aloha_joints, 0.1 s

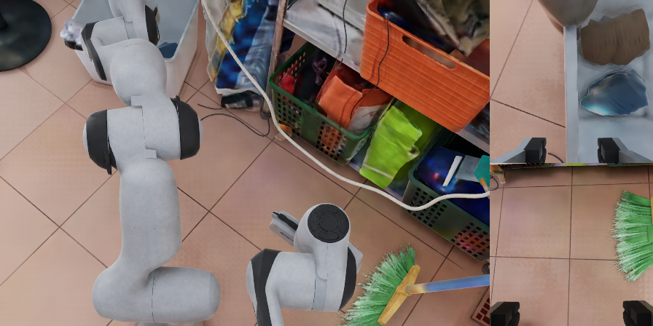R joints 16 -31 32 -151 20 131 77, 271 62 331, 12 9 -99, 4 -100 -9, 78. L joints 37 35 12 -88 -11 126 -14, 489 773 231, 8 2 -100, 92 38 8, 39. Camera -110 -65 1457, 36 29 -88, 62 -78 0
[0.652, 0.605, 0.212, -1.540, -0.200, 2.198, -0.240, 0.50, 0.285, -0.539, 0.566, -2.627, 0.341, 2.283, 1.352, 1.00]

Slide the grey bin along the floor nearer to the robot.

[0.651, 0.612, 0.211, -1.549, -0.203, 2.217, -0.238, 0.51, 0.285, -0.539, 0.566, -2.627, 0.341, 2.283, 1.352, 1.00]
